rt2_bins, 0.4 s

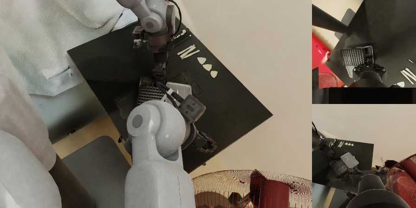R 407 -205 175, 53 10 -84, 18 -98 -1, 89. L 473 52 33, -6 -22 -97, 72 67 -19, 11. Camera 123 -398 850, 30 42 -86, 82 -57 1

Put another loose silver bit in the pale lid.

0 128 128 128 128 128 128 0 128 127 124 128 128 128 226
